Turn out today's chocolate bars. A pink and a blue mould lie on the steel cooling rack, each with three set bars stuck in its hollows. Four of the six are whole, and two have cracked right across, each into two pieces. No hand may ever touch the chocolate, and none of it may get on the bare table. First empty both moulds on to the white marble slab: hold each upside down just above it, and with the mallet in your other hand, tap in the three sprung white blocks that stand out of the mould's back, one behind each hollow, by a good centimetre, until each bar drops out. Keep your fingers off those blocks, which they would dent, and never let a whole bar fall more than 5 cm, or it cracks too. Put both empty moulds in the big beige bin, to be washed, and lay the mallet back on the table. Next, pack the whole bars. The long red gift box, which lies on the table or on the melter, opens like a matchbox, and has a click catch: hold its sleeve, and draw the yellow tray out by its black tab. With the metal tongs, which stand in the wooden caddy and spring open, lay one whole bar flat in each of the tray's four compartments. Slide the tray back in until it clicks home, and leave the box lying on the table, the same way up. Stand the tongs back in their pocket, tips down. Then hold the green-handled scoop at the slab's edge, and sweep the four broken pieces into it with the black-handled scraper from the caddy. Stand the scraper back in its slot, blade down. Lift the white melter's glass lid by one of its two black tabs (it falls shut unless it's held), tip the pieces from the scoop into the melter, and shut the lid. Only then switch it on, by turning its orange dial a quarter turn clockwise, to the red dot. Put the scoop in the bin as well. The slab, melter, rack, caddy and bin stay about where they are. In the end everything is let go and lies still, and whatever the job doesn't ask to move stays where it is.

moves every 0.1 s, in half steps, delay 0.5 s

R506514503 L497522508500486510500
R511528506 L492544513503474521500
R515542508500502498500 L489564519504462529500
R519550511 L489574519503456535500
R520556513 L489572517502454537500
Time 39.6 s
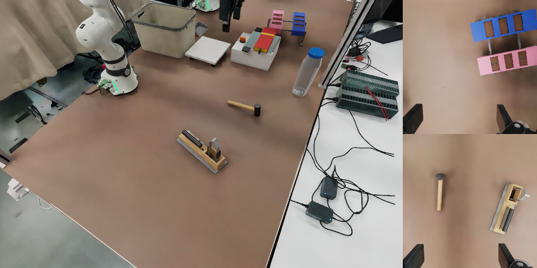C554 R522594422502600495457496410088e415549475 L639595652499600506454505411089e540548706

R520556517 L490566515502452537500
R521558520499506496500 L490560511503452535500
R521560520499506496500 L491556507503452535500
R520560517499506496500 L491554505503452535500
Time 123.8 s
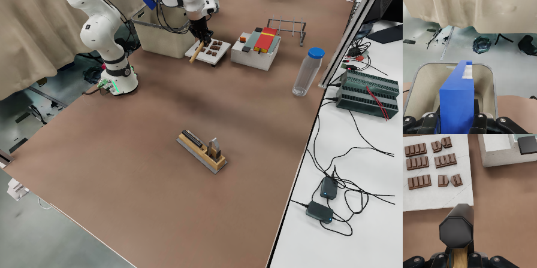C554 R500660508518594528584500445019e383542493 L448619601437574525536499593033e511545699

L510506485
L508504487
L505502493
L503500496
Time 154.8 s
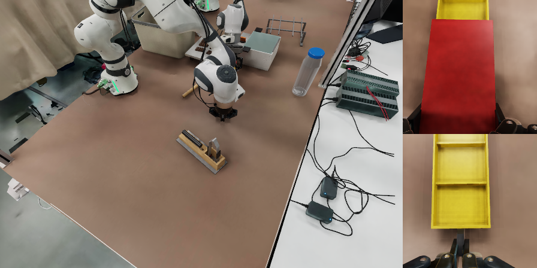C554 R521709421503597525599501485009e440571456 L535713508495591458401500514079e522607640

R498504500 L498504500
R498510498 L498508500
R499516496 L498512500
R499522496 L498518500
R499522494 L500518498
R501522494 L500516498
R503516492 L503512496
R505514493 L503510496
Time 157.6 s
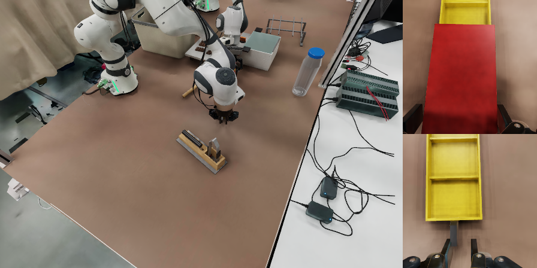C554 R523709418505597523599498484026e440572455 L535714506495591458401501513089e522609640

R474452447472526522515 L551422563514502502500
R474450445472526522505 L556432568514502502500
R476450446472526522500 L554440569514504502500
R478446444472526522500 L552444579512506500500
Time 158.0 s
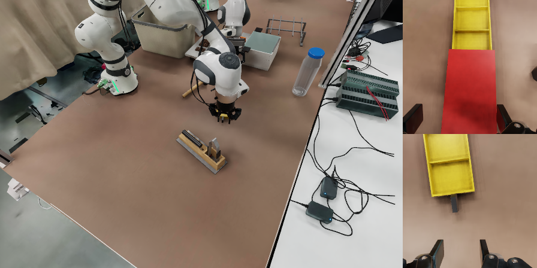C554 R522698409502599512597501475047e437567459 L537702504496589455401502513089e522603641

R483446443470526522500 L551446585512506500500
R485446439471528520500 L551450591512508502500
R488450435469528519500 L549456599512508502500
R488454433468528521500 L548460607512508502500
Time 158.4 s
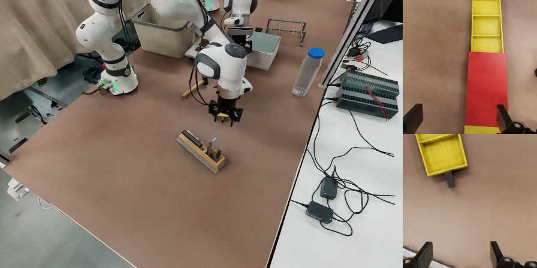C554 R520691400494600497593504463072e438566462 L546688507497591458401502511089e525594645

R490456432466528521500 L543464610510508504500
R490462432466528521500 L535470615510508504500
R491466430466528521500 L530474618509510505500
R489470429466528521500 L524476617507510505500
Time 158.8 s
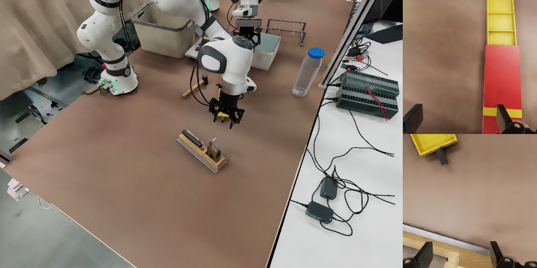C554 R518684392487598486588505453072e439566464 L557680514498592460401502510089e529586649

R488482435467526519500 L520478619505510505500
R485492441467524519500 L518480618505508505500
R484500447469522517500 L516482616503508507500
R488496462475518514500 L516484616501508506500
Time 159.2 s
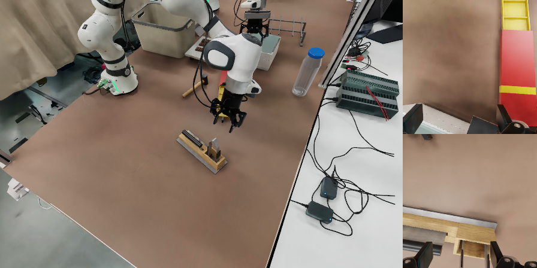C554 R517679384478594476582505443072e442569465 L568676524499593462401503510089e532578654

R492490474482514511500 L517486614501508504500
R494482485487510508500 L517486614499508504500
R496476489487508506500 L517484610499508504500
R495474493489506506500 L517484610499508504500
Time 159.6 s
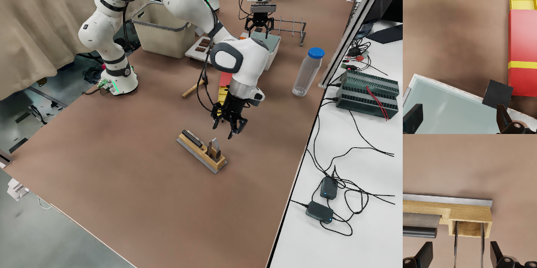C554 R515678375469589468576503435072e447574464 L576674537499594465401503510089e534570661

R493476495489506506500 L517484608500506502500
R496482497491506505500 L518482604502506502500
R498490498493504503500 L515482598502506502500
R498498498 L511482587500508502500
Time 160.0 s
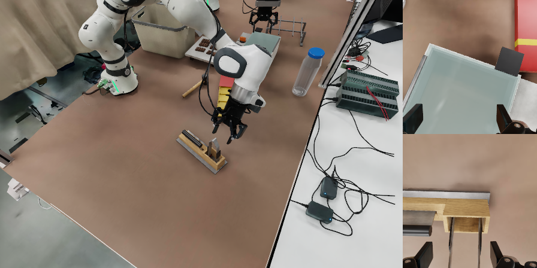C554 R515681372465587465573502432072e450578464 L583673551498594467401502511089e536564669

R498502498 L504484578500508502500
R498502498 L491488557499508504500
L486488550501508504500
L485490544501508504500
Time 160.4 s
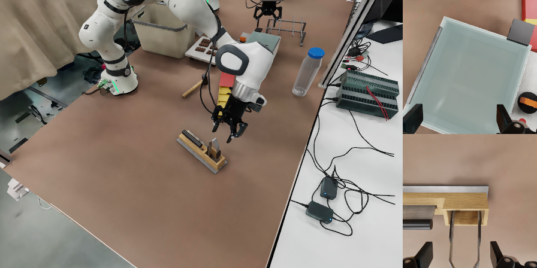C554 R514678372462585463571501430072e450578465 L591672564498595468401502510089e537559675

L485490542501508504500
L485490542501508504500
L485490542501508504500
L484490540501508504500
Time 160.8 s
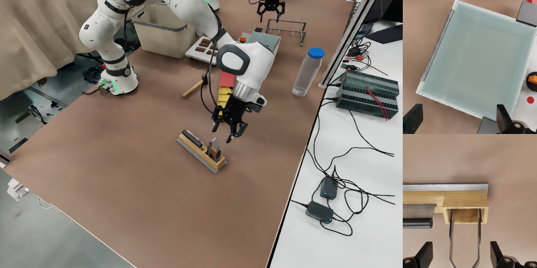C554 R514678371461584462571501429072e450578465 L596670572499595469401502510089e538557680

L484490540501508504500
L482490540501508504500
L480492535501508506500
L477492531501508506500
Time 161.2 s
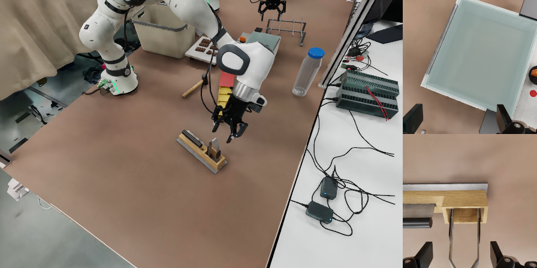C554 R514678371461584462571500429072e450578465 L598670575500595469401503510089e538556681

L474494526501508506500
L470494524501508506500
L470494524501508506500
L470494524501508506500
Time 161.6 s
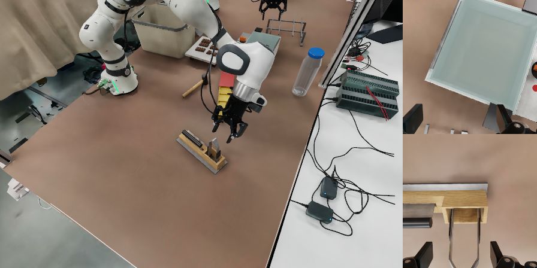C554 R514678371461584462571500429072e450578465 L600669577500595469401503510089e538555682

L475492520501508504500
L482492513
L489496506
L496500501
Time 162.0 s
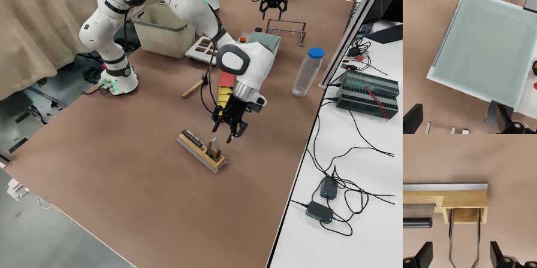C554 R514678371461584462571500429072e450578465 L600669578500595469401503510089e538555683

hold
L503504496
L503502494
L503502494
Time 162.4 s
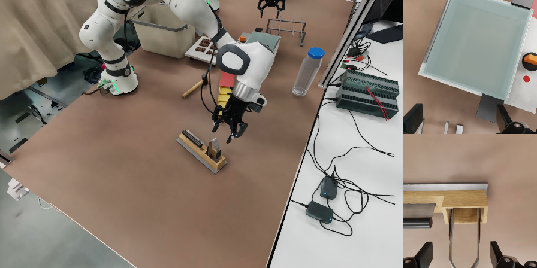C554 R514678371461584462571500429072e450578465 L597668581497595470401501514089e537553685

L505502495
L505502495
L505502495
L505502495
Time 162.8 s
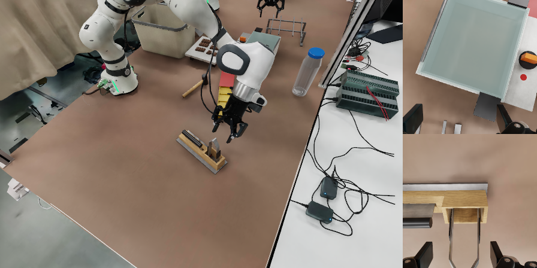C554 R514677371461584462571500429072e450578465 L597668581496595470401501514089e536553686

L505502495
L505502495
L505502495
L503502496
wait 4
R490518488
R480534475
R475548468
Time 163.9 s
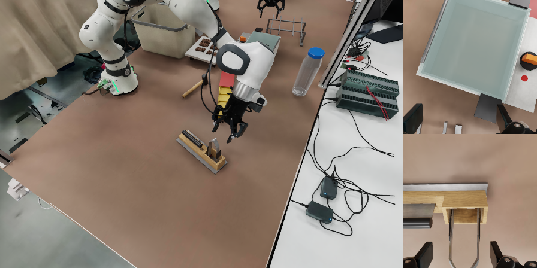C554 R514677371461584462571501430072e450578465 L597668581496595470401501514089e537553685

R476558462
R481562465
R485562469
R490554474
R494548477
R497536481
R499528482
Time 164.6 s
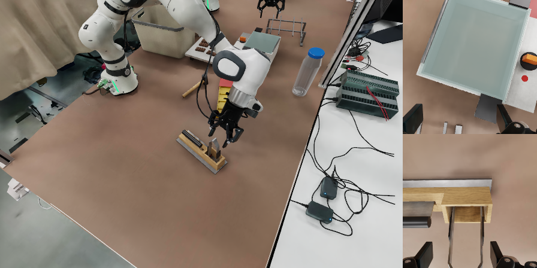C554 R510682368460584463570502429072e450579463 L597668581496595470401501514089e537553685

R502522486
R504518486
R506514489498496498478
R506514489498496498478
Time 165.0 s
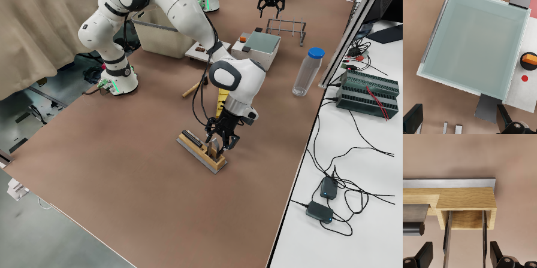C554 R507688365460584464570502429072e451581461 L597668581496595470401501514089e537553685

R506512489496496497480
R505512491496498497491
R501512492
R501512492
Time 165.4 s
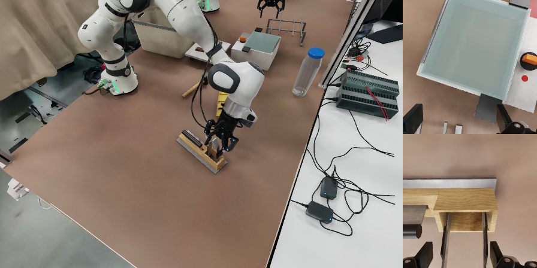C554 R506690364460584464570502429070e451582461 L597668581496595470401501514089e537553685

R501512494
R499510494
R499506496
R498506498
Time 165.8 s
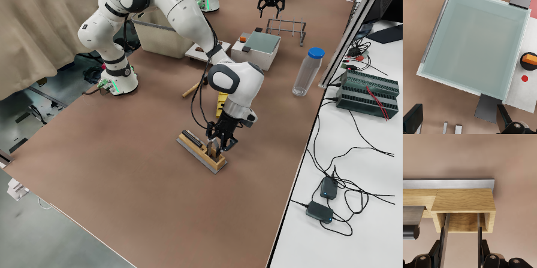C554 R507691364461585463571502430050e451582460 L597668581496595470401501514089e537553685

R498504498
R498486498
R498466498
R498442498
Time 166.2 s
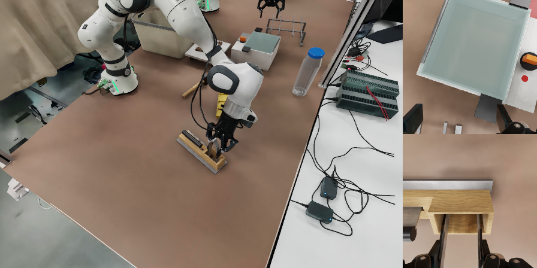C554 R507691363462585462572501430050e451582460 L597668581496595470401501514089e537553685

R498416500
R500394502
R499378506
R498366540502512502500
R499360573504522501500
R503380600504526501500
R504404616504526499500
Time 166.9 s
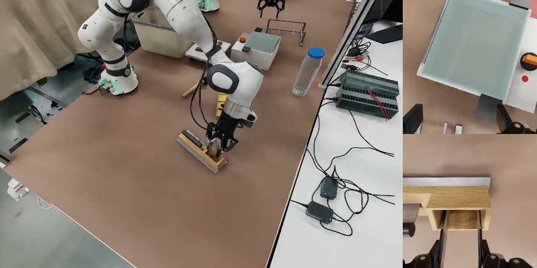C554 R508689362463584461572499430050e450581460 L597668580496595470401501514089e537553685

R503430622504526499500
R497452599506522499500
R490462602506522499500
R488464605509522497500
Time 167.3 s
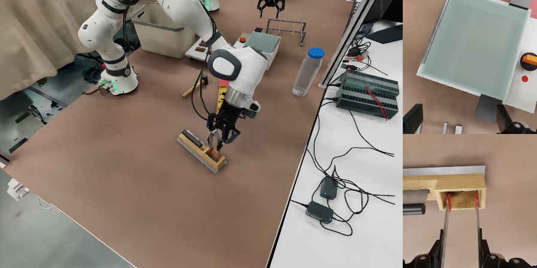C554 R508675365462585462568498427050e447576463 L597668580496595470401501514089e537553685

R489462620509522497500
R490462604509518497500
R489462610509518497500
R486464613509520497500
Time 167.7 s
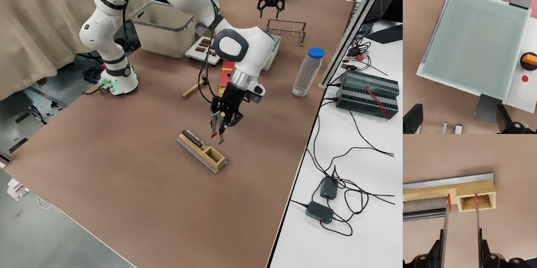C554 R511667377460584465562497421050e446571468 L597669581496595470401501514089e537553685

R487466623509522497500
R486466605507518497500
R485466609506518499500
R484466613508520499500
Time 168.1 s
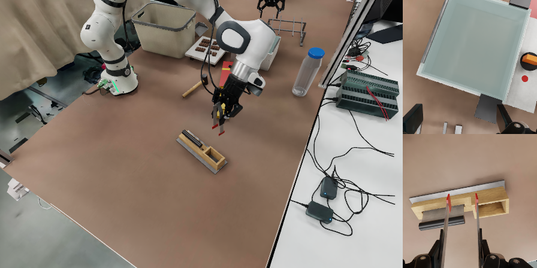C554 R512666388458585468556496417050e445569471 L597668581496595470401501514089e537553685

R483468623509522497500
R484468603509518497500
R484468605508518499500
R481468610508518499500
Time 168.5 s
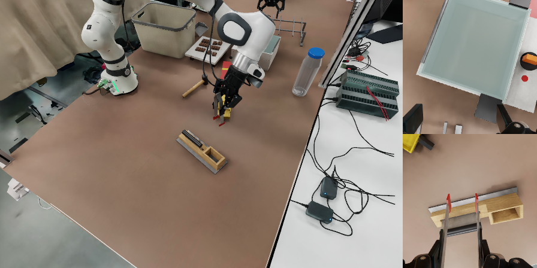C554 R513665400458586471551496414050e443566475 L597668581496595470401501514089e537553685

R481468621506520499500
R482468602506516499500
R479468606506516499500
R479468608508518499500
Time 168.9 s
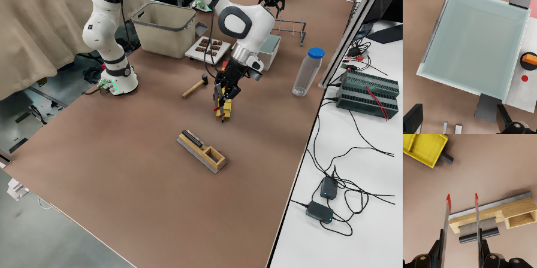C554 R513665412457586474545495411050e441564478 L597668581496595470401501514089e537553685

R477468618508520499500
R478468600508516501500
R478468602506516501500
R477468606506518501500
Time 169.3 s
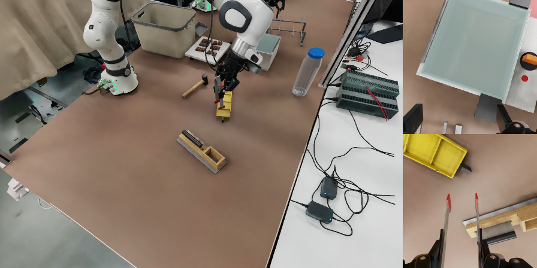C554 R514665424457587476540495408050e439562481 L597668581496595470401501514089e537553685

R475470618506520499500
R477468598508516501500
R474466601508516501500
R474466603508518501500
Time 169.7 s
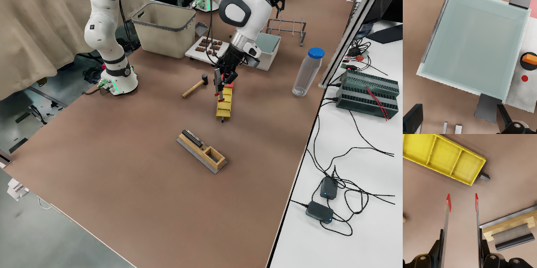C554 R514665436457588479535495406050e438560484 L597668581496595470401501514089e537553685

R474468615506520501500
R475466595506516501500
R474466599506514501500
R474466603506516501500
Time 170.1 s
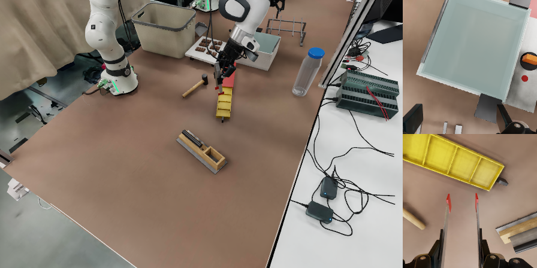C554 R514666448457588482529495404050e436559486 L597668581496595470401501514089e537553685

R472466613506518501500
R473466595506516503500
R473466597506516503500
R472466599508516503500
